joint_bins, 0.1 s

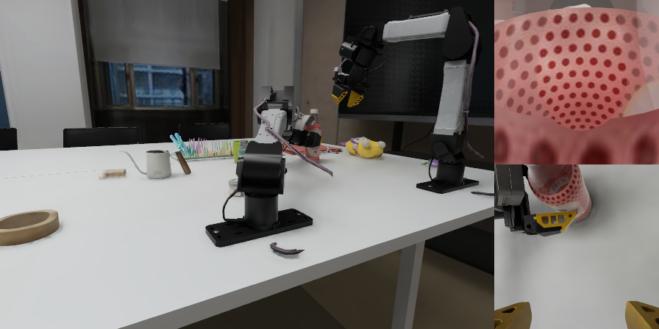R joints 10 89 95 -71 -3 17, 349 -239 244, 41 13 -90, -7 -98 -17, 55. L joints -37 159 133 5 48 14, 470 -205 88, 4 -97 -24, -100 -5 3, 62. Camera -404 538 219, 88 -43 -21, -44 -90 0

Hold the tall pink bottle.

128 128 128 128 128 128 150 128 128 128 128 128 128 141
